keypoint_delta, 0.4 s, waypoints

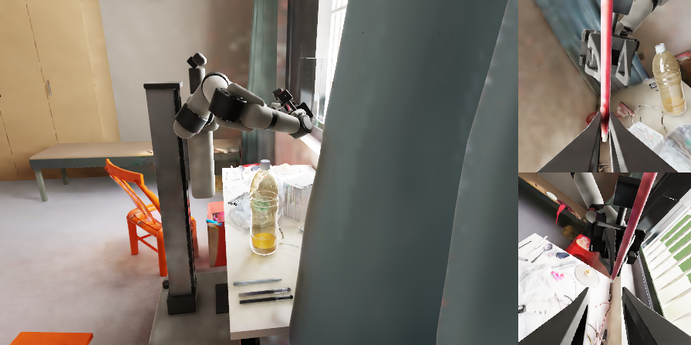R 131 215 1247, -16 14 98, 79 -57 21, 31. L 136 226 1322, 17 1 -99, -89 42 -14, 8. Camera 614, 0 34 94, 100 0 0

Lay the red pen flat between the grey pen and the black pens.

R487479516500465508515467499 L511493479489477500474480497
